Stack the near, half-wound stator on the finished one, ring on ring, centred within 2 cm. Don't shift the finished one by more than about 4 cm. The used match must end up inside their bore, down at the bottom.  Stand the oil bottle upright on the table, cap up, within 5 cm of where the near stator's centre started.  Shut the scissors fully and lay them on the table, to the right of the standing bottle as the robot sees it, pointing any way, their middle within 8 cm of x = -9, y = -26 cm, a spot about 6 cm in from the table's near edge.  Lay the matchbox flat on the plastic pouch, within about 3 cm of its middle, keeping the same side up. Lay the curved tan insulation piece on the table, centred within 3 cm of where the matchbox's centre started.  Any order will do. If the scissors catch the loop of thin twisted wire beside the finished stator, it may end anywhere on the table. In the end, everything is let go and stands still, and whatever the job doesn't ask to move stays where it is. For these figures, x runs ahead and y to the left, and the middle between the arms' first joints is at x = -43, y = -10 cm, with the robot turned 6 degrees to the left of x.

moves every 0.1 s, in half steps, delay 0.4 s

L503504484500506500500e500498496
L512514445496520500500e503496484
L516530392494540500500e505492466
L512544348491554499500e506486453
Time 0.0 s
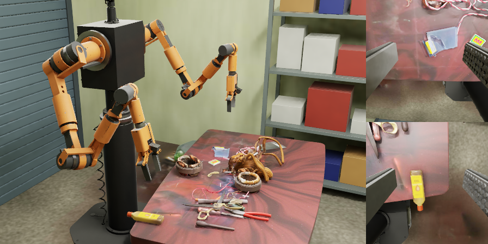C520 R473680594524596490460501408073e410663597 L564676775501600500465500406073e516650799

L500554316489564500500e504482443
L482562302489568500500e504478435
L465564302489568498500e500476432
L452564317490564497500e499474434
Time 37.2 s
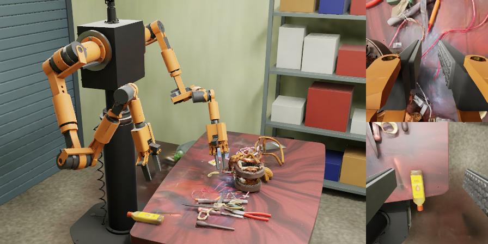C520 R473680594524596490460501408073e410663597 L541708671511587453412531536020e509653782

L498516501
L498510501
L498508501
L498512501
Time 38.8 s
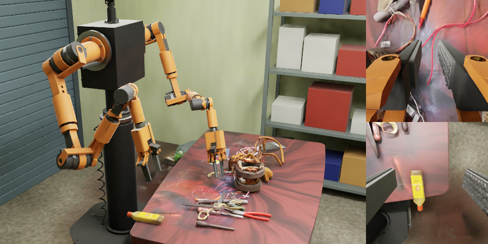C520 R473680594524596490460501408073e410663597 L539717671511587452412531536020e503657782

hold
L500504500
L500506500
L498506501
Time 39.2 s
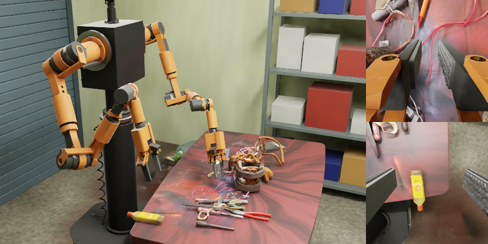C520 R473680594524596490460501408073e410663597 L539718671511587452412531536020e502657782

L498504501
L500504500
L500504500
hold
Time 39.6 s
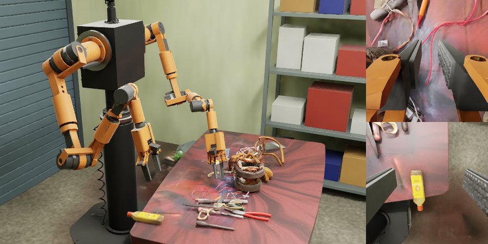C520 R473680594524596490460501408073e410663597 L539719671511587452412531536020e502658782

hold
hold
hold
L499504498500500500496
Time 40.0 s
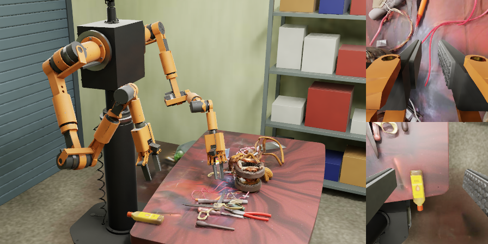C520 R473680594524596490460501408073e410663597 L539720671511587452412531536020e502658782

L500508496
L502514493
L501518491
L503518490
L503516490
L500508496
L500508496
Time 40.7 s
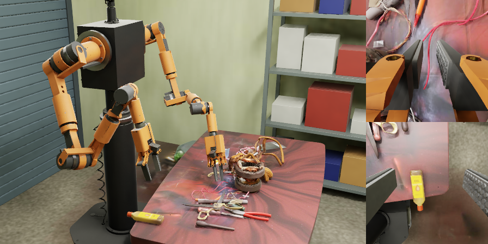C520 R473680594524596490460501408073e410663597 L539723670511587453412531536017e501658781

L502512495
L502508495
L500506496
L499504498500500500495
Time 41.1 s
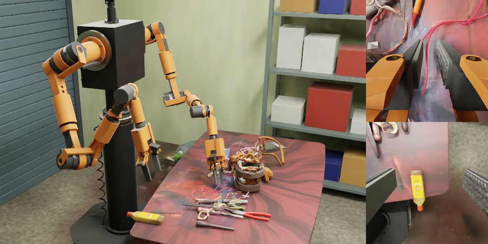C520 R473680594524596490460501408073e410663597 L539726669511587453412531536017e501657780

L500500500500500500495
L500500500500500500494
L500500500500500500495
L500500500500500500495
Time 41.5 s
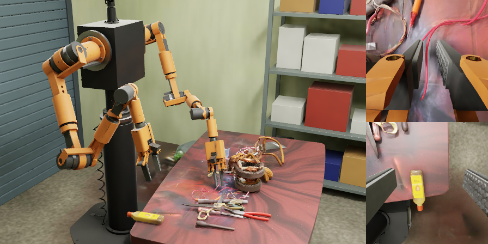C520 R473680594524596490460501408073e410663597 L539728668511587453412531536016e501657779

L500500500500500500495
hold
hold
hold
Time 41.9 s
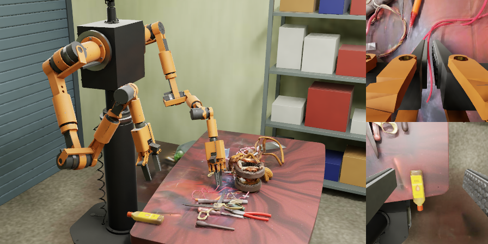C520 R473680594524596490460501408073e410663597 L539728668511587453412531536004e501657779

L501498497500500500507
L505498496
L506496493
L505496492
L505494492
L502496495
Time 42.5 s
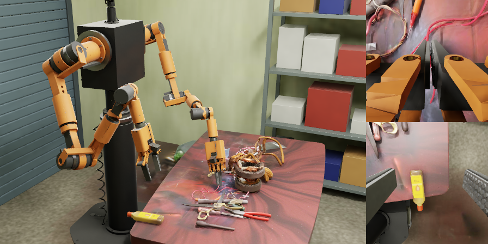C520 R473680594524596490460501408073e410663597 L540728668511587453412531536002e501657778

L502498495502502499500
L504500494504504499500
L504498494
L505498496501502497500
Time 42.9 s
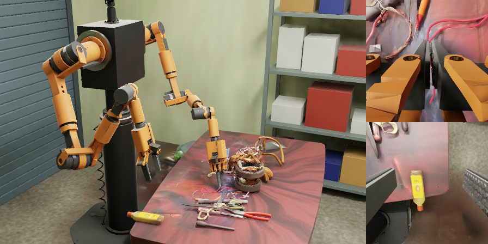C520 R473680594524596490460501408073e410663597 L541727666511587453412531536002e502656777

L503498497
L502500495503504497500
L502500495505506496500
L503498497506506498500
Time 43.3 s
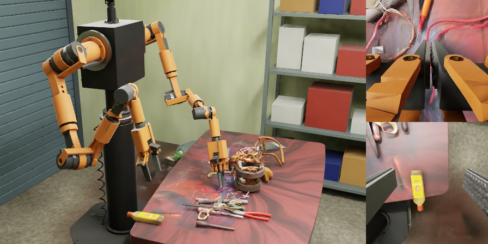C520 R473680594524596490460501408073e410663597 L542727665511588454413531538002e502654775

L503500497506504498500
L502500495503504497500
L502500495503506497500
L503500497503504497500
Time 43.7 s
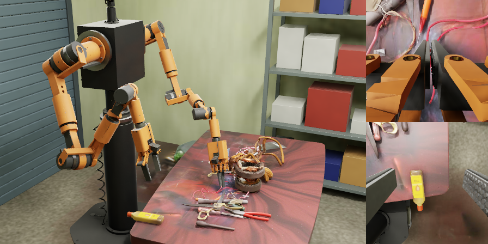C520 R473680594524596490460501408073e410663597 L542727665512589456415532542002e503653773

L503500497503504497500
L503502497506504498500
L503500497506504498500
L503498497
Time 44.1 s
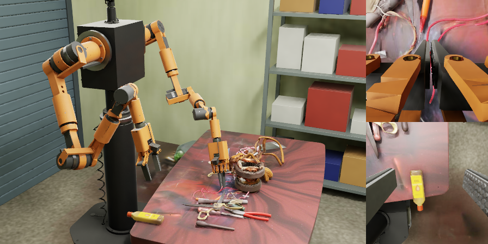C520 R473680594524596490460501408073e410663597 L543727664512590458417532546002e505650770

hold
hold
hold
hold
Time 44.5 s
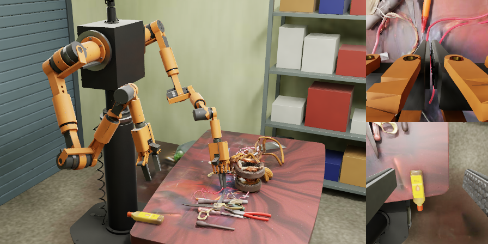C520 R473680594524596490460501408073e410663597 L543727663513591461419532549002e505649768

L497500499500506500490
L498500501500512500499
L500502500500518500499
L500502500500522500499
L500500500500518500499
L501500502500512500499
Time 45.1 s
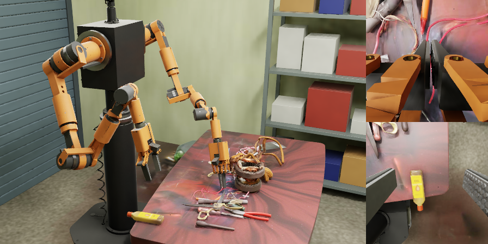C520 R473680594524596490460501408073e410663597 L543727663511591461421532552002e506648767

L500500500500506500515
L500500500500502500515
L500496500500500500512
L501494502
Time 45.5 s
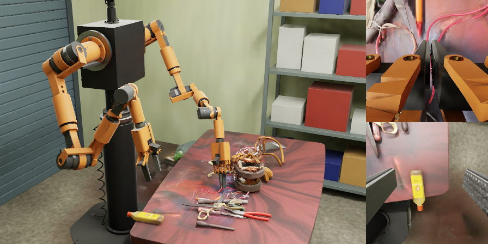C520 R473680594524596490460501408073e410663597 L543727663505591459430532563002e509646768

L500488504
L500482506
L498480507
L498478507e496508508
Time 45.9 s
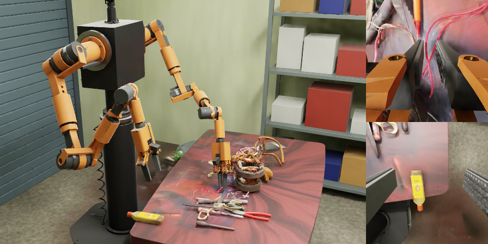C520 R473680594524596490460501408073e410663597 L543727664505591460431532565015e509645768

L499476509
L497476510
L495478510500500500529
L493480511500500500529
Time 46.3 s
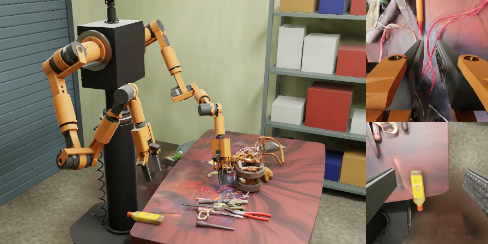C520 R473680594524596490460501408073e410663597 L543723665505591460431532565015e510646770

L495484508500500500520
L496488506
L497494503
hold
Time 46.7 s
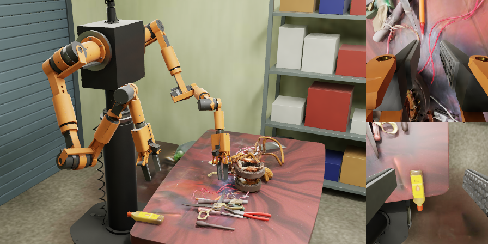C520 R473680594524596490460501408073e410663597 L542718667505591459431532565032e510647772

hold
hold
L500504513502500499500e498504505
L500512551509502501500e492516520
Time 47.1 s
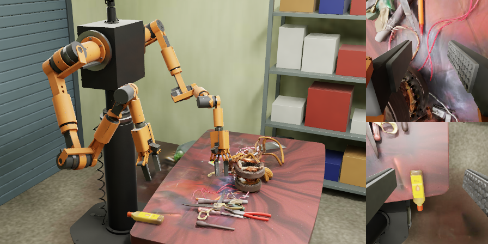C520 R473680594524596490460501408073e410663597 L541716668505591459431532565043e511647773

L499522601520504501500e486528537
L499526641526504501500e481538552
L499524671529504502500e475542565
L495520689531502503500e470542569
L491512689532502505500e469538567
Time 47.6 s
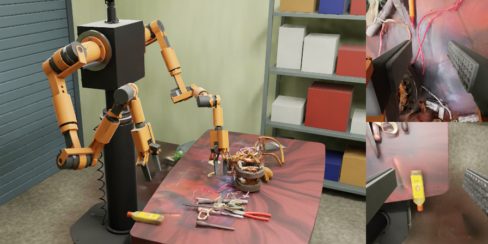C520 R473680594524596490460501408073e410663597 L541717676504593464432529567043e509650777

L487504673529502504500e473530559
L487500639523500504500e478522549
L490498583514500503500e485512529
L496500529e493506511
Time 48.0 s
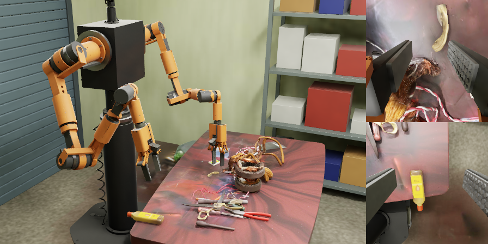C520 R473680594524596490460501408073e410663597 L540721713501599486434512574043e504658790

L498500507
hold
hold
hold
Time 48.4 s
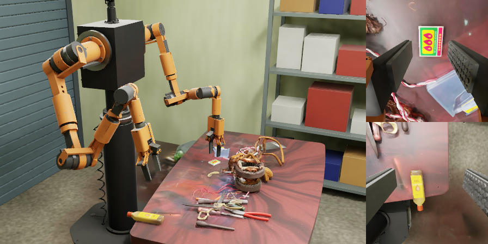C520 R473680594524596490460501408073e410663597 L539721737499600500434499575043e500662799

L502506499500500500512
L502510499500500500512
L500516500500500500508
L500522500
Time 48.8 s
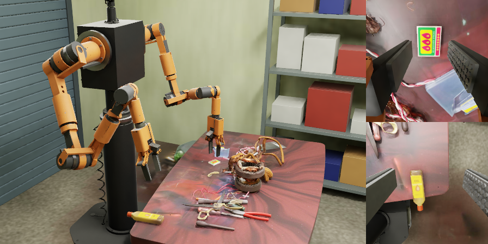C520 R473680594524596490460501408073e410663597 L538721737499600500434499575043e500663799

L499524498
L499524498
L498514501
L500510500
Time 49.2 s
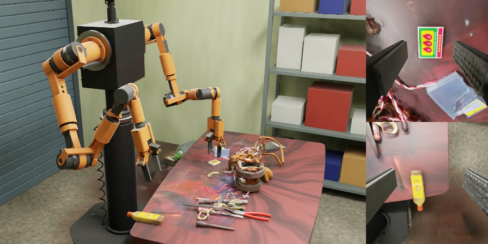C520 R473680594524596490460501408073e410663597 L538723737499600500434499575054e499663799

L500516500
L500514500
L500512500
L500514500
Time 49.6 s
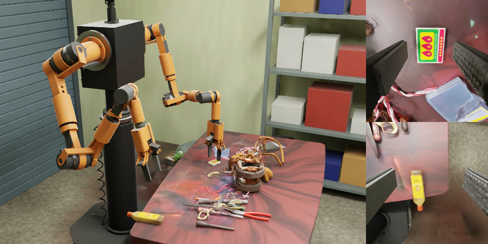C520 R473680594524596490460501408073e410663597 L538727737499600500434499575054e498664799

L500512500
L500508500
L500508500
L500504500500500500495
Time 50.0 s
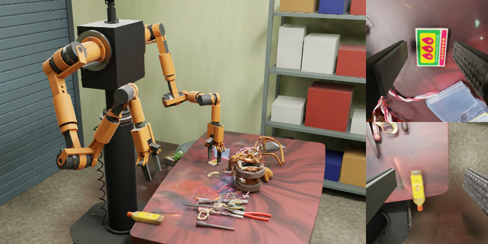C520 R473680594524596490460501408073e410663597 L538730737499600500434499575054e498664800

L500500500500500500495
L500500500500500500493
L500500500500500500493
L500500500500500500493
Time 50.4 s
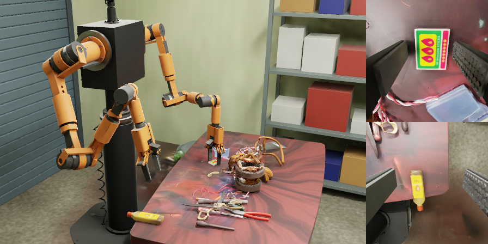C520 R473680594524596490460501408073e410663597 L538732737499600500434499575054e498664800

L500500500500500500493
L500500500500500500493
L500500500500500500493
L500500500500500500494
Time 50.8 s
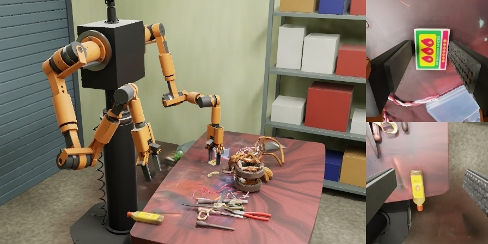C520 R473680594524596490460501408073e410663597 L538732737499600500434499575043e497664800

hold
hold
hold
hold
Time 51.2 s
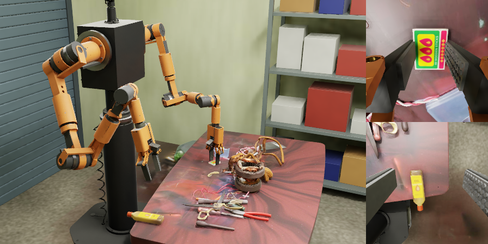C520 R473680594524596490460501408073e410663597 L538732737499600500434499575033e497664800

L500494500
L500490500
L500482500
L500476500
L500480500
L500486500
